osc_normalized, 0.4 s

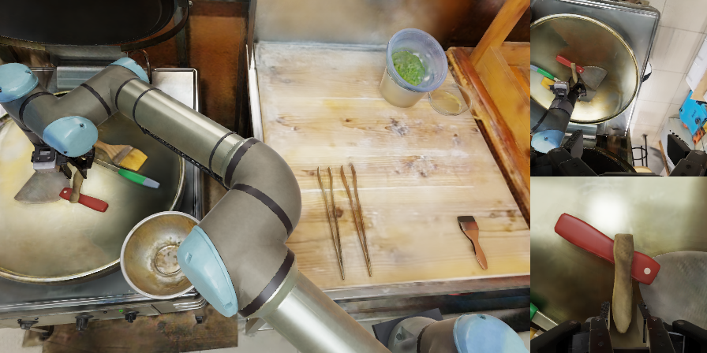R 584 280 27, -3 1 -100, 5 100 1, 31. L 376 476 493, 50 1 -87, -1 100 0, 87. Camera 79 1 830, 45 -21 -87, -23 -97 12

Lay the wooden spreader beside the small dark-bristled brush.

[0.002, 0.003, -0.018, 0.000, 0.000, 0.000, 0.29, 0.000, 0.000, 0.000, 0.000, 0.000, 0.000, -1.00]
